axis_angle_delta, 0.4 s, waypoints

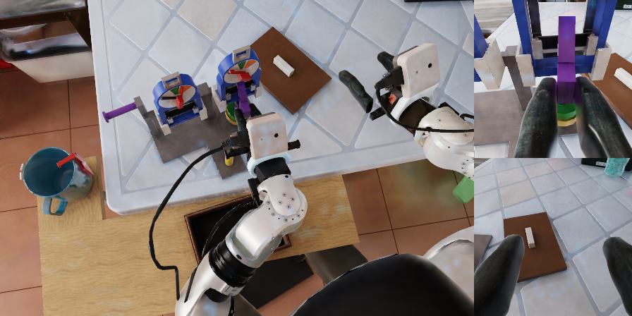R 265 -270 164, 93 -8 -35, -9 -100 -1, 59. L 314 -85 135, 93 -26 -24, -28 -96 -4, 12. Camera 141 43 680, 21 -13 -97, -54 -84 0

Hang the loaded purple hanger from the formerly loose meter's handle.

right position: 0.0 0.0 0.0; gripper: 6.0
left position: 0.2 0.2 -1.7; rotation: -0.29 -0.87 0.40 0.7; gripper: 0.0
